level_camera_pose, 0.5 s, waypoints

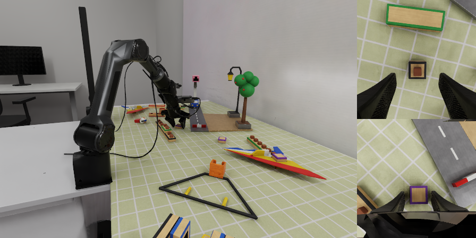R 2 304 927, 22 88 42, 90 -1 -44, 47. L -69 267 1290, 23 96 15, 54 0 -84, 60. Camera 319, 0 28 96, 100 -1 0
R501576482522588542590499456047 L483567572523596515554500416060

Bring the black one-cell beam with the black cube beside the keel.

L484575573522596515553501415061
